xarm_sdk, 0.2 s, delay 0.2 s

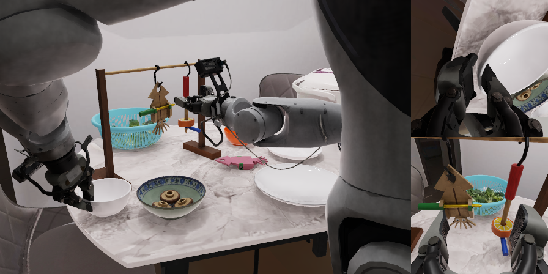R 517 -2 215, 99 5 9, 4 -100 5, 82. L 442 335 46, 12 -32 -94, 32 -88 34, 5. Camera -193 560 407, 71 -63 -32, -66 -75 0
right.set_servo_cartesian([517.3, -1.8, 214.6, 29.2, -84.1, 153.3])
right.set_gripper_position(575)
left.set_servo_cartesian([442.3, 335.1, 45.7, 159.8, 0.0, 19.8])
left.set_gripper_position(32)

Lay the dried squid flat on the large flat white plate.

right.set_servo_cartesian([503.3, 18.4, 202.3, 28.3, -83.1, 154.2])
right.set_gripper_position(577)
left.set_servo_cartesian([442.2, 335.2, 45.7, 159.8, 0.0, 19.8])
left.set_gripper_position(0)
